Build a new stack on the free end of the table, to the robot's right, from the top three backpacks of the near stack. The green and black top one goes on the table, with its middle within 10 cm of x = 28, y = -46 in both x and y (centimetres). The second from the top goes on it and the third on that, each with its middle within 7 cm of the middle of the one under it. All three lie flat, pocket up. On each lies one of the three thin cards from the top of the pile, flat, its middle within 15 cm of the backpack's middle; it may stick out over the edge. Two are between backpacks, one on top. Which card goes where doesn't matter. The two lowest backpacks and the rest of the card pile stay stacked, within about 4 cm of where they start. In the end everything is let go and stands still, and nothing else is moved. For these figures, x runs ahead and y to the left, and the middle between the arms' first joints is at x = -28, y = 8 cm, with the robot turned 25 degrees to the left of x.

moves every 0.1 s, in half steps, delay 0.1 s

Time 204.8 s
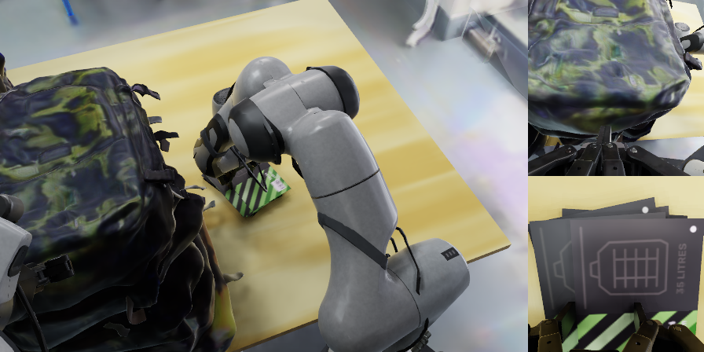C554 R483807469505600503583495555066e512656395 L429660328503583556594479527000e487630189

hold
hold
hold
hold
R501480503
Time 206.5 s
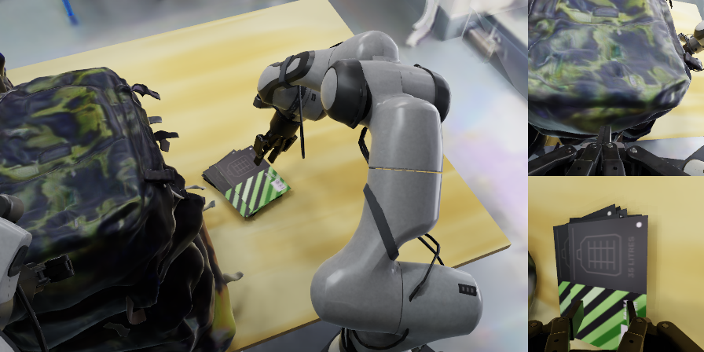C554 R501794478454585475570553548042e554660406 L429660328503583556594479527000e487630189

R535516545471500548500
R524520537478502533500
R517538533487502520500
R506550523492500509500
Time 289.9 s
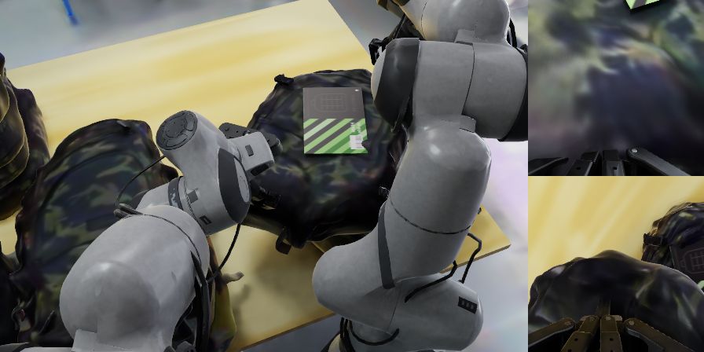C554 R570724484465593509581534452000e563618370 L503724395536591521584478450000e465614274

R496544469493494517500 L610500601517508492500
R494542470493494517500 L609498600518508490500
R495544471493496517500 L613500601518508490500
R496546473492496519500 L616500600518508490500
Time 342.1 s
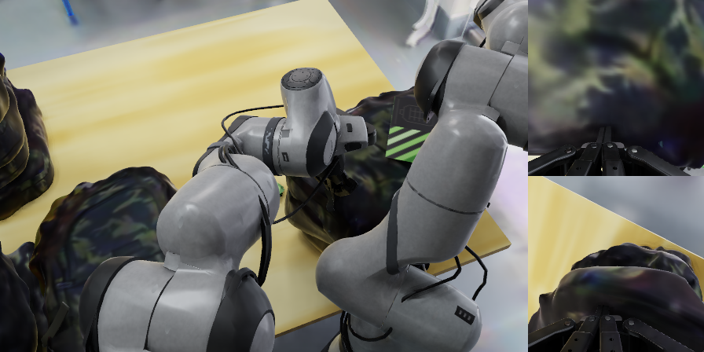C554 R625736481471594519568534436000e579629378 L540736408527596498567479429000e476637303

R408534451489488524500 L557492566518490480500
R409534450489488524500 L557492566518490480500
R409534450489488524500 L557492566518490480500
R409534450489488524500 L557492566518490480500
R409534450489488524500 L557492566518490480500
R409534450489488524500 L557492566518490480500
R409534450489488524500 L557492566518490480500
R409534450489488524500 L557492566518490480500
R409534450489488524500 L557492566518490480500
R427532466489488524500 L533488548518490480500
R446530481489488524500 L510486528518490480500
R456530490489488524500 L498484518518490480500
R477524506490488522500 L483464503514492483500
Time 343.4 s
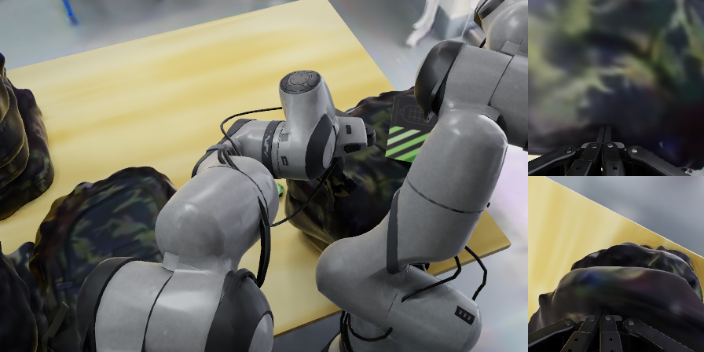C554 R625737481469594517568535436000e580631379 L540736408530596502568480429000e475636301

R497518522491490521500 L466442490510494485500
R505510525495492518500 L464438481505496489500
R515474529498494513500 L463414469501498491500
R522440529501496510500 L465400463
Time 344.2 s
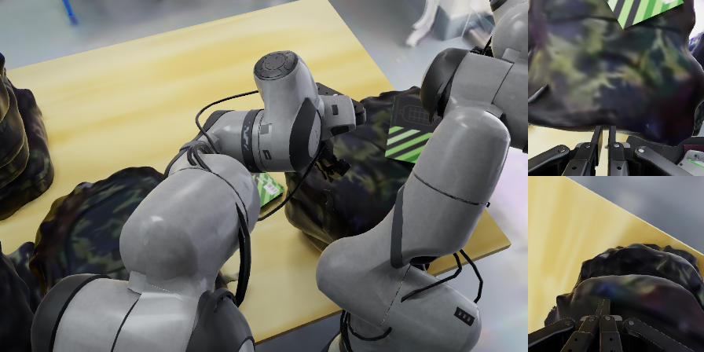C554 R628727488462592514569538438003e584637384 L535713407533594511569484429019e471625291

R500406493498500506540 L493426481492500495540
R498410489497500505540 L494424487492498495540
R497424486498498503540 L496446488492498495540
R498438484498498503540 L497468491492498495540
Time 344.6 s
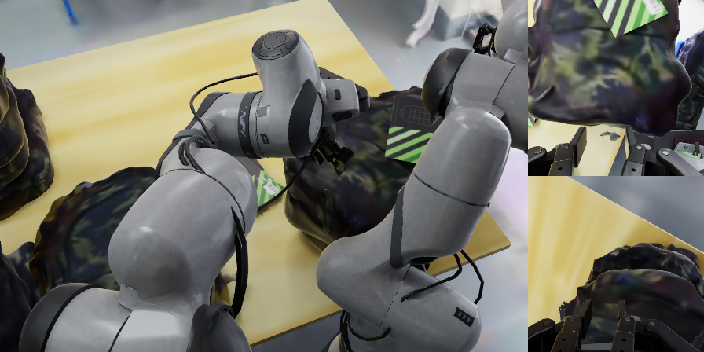C554 R628716489462591514568538438041e585637383 L534703406533594511568484429053e471622287

R497452483498498503540 L497488491490498493535
R497462483497498505537 L497498491490498493526
R497466483497498505528 L498500492490496493518
R497466483498498503518 L497498493490496493509
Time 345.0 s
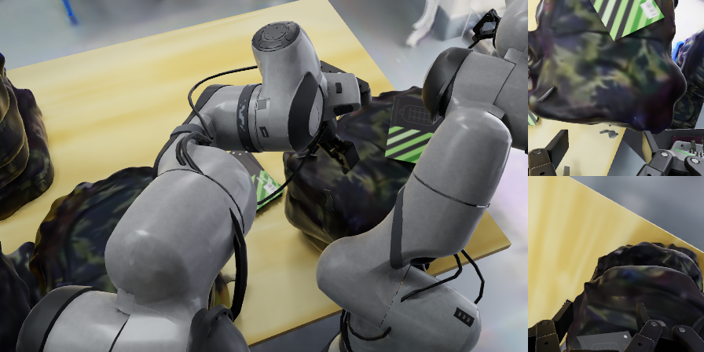C554 R628711489461591514568538438080e585636382 L534701405533594510568483429087e470621287

R498464484498498503508 L498498496492498495500
R497470483 L500498500495498497500
R497474483 L503500502
R497480483 L507502504
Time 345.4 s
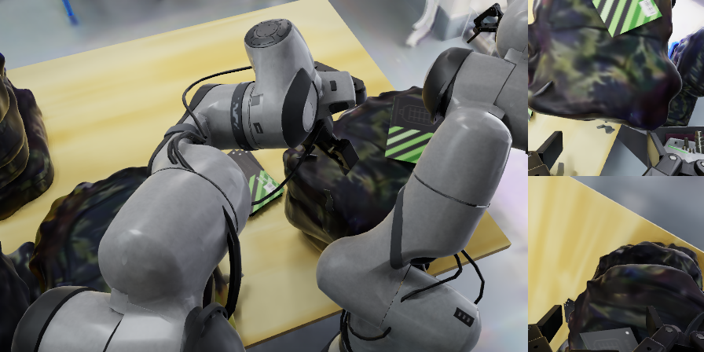C554 R628709489462591514568538438089e585636382 L533701404535593507569480430088e469622287

R498482482 L505504503
R498482482 L503502502
R497482483
R497484486
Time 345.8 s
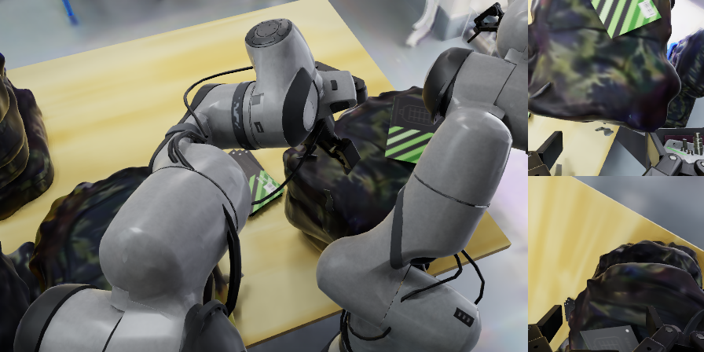C554 R628708488461591513568538438089e585636382 L534701405536593507569479430088e469622288

R497488491
R496494495
R497498498
hold
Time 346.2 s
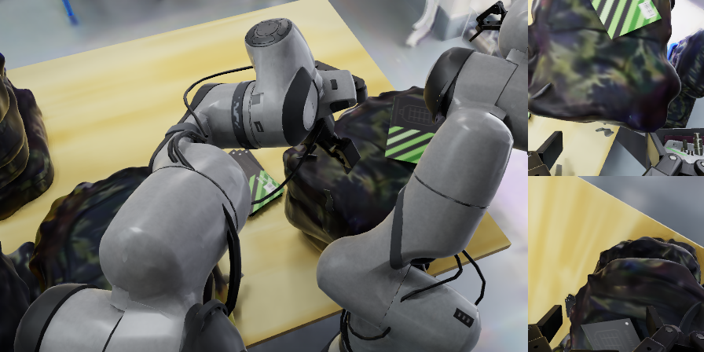C554 R628706487460591513568539438089e585636382 L534701405536593507569479430088e469622288

hold
hold
hold
hold
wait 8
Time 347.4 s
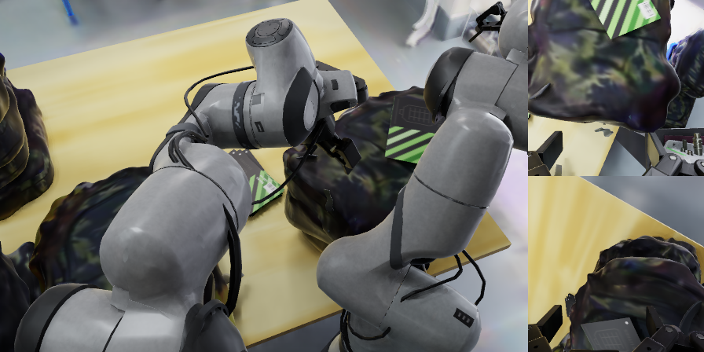C554 R628707486460591512568539438089e585636382 L534701405536593507569479430088e469622288

hold
hold
hold
hold
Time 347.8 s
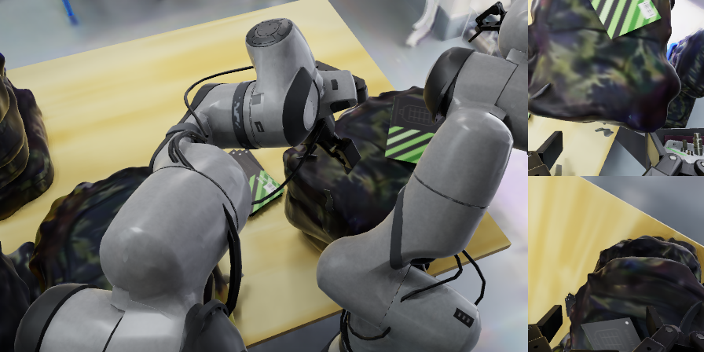C554 R628707486460591512568539438089e585636382 L534701405536593507569479430088e469622288

hold
hold
hold
hold
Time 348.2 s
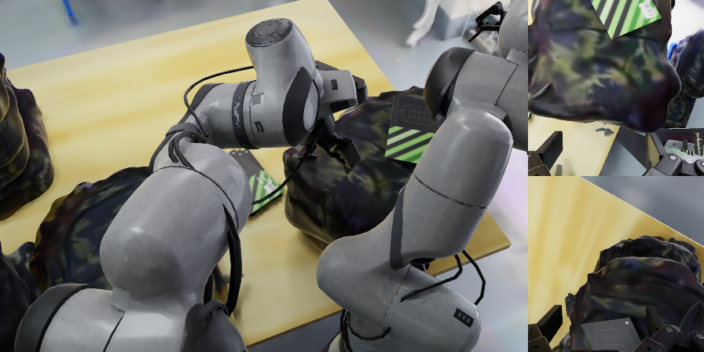C554 R628707486460591512568539438089e585636382 L534701405535593507569479430088e470622288

done
